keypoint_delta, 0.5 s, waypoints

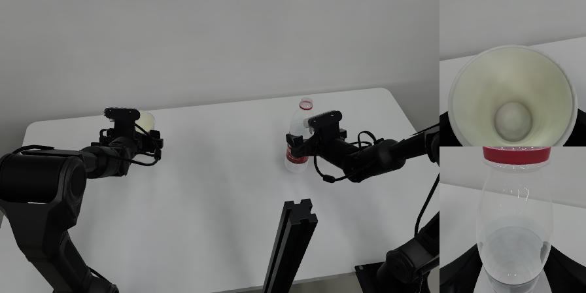R 209 696 626, -38 46 80, 90 0 43, 62. L -202 692 621, 6 56 83, 100 0 -7, 75. Camera 834, 0 77 64, 100 0 0

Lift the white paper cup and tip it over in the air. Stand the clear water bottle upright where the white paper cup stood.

R497484505501481511489481506 L501496500495499501504499500
